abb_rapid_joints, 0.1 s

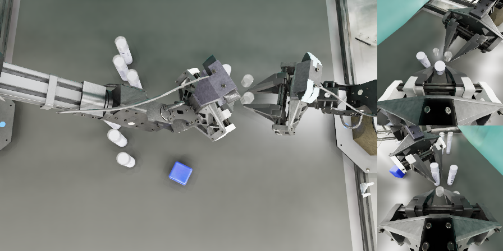R joints -12 -1 77 -1 -46 1, 61 -166 56, 16 85 -50, 98 -19 -1, 24. L joints -3 31 9 79 26 -102, 60 -107 58, 40 -67 -63, -85 -52 1, 21. Camera -137 -3 677, 21 -3 -98, 1 -100 4
T_ROB_R: MoveAbsJ [-11.9,-1.4,77.5,-1.4,-46.3,0.9], vmax, fine, tool0;
T_ROB_R: g_MoveTo 23.9;
T_ROB_L: MoveAbsJ [-2.9,30.5,8.5,79.3,25.6,-101.6], vmax, fine, tool0;
T_ROB_L: g_MoveTo 21.0;

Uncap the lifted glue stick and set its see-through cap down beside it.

T_ROB_R: MoveAbsJ [-11.8,5.5,78.6,-0.8,-53.5,0.1], vmax, fine, tool0;
T_ROB_R: g_MoveTo 13.2;
T_ROB_L: MoveAbsJ [-2.9,32.3,9.2,79.9,25.6,-102.4], vmax, fine, tool0;
T_ROB_L: g_MoveTo 14.2;
